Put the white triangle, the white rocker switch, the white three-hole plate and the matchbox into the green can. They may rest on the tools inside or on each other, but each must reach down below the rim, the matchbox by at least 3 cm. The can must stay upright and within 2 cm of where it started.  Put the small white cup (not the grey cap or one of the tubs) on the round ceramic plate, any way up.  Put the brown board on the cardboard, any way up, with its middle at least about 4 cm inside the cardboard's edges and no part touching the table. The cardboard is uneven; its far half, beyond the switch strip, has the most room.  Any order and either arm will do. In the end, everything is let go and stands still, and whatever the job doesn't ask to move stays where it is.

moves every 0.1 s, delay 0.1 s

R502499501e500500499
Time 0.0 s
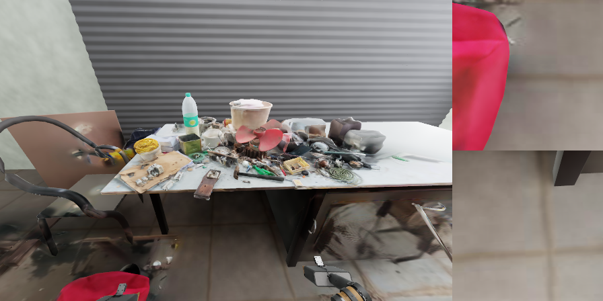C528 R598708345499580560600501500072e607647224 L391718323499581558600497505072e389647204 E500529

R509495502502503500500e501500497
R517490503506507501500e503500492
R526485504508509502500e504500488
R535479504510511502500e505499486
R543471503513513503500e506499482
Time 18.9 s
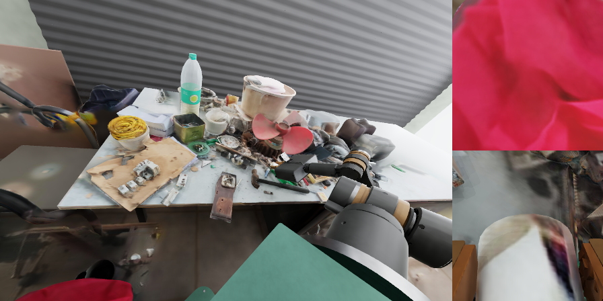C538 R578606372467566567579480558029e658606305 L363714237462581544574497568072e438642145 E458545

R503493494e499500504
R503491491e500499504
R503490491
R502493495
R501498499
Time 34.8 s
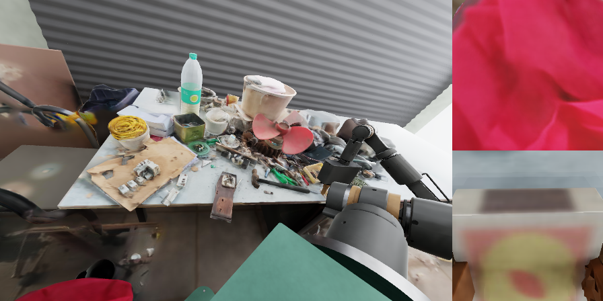C538 R637616349503597476599499511030e673576307 L364714237462581544574497568072e438642145 E458545

R500490500
R500487500
R500486500
R500491500
R500497501
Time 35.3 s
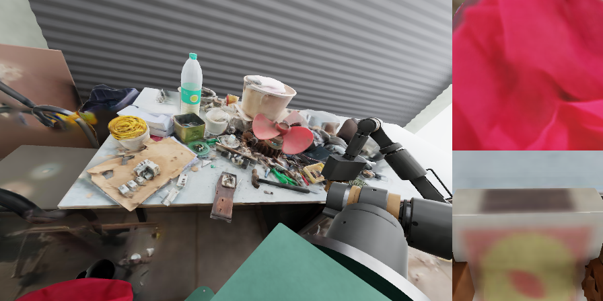C538 R637610349503597476599499511030e673573309 L364714237462581544574497568072e438642145 E458545

hold
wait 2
R499499501e500499501
R495497506501498501500e500494505
R488494512502495503500e500487510
R482492517502493503500e500479515
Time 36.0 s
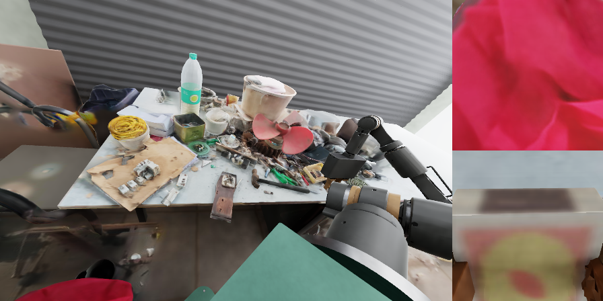C538 R635608351502597477599501514030e673570311 L364714237462581544574497568072e438642145 E458545

R475490522503491504500e498473520
R468488525504490505500e496468524
R462486527503490505500e493463528
R455485527503489506500e489458531
R449485527503489507500e484454532
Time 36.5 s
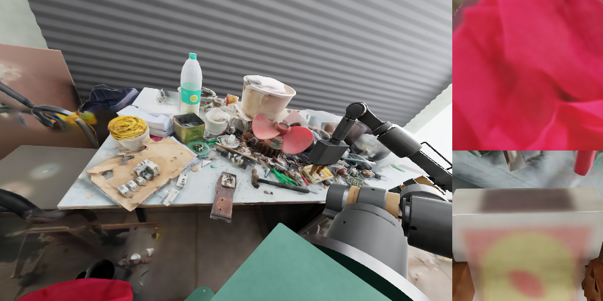C538 R617602364496598483595509531030e671554323 L364714237462581544574497568072e438642145 E458545

R444486526503490507500e479451533
R438487526503491507500e472448534
R434489524503491506500e465448535
R431491523503493506500e458449533
R428492524504495507500e452448529
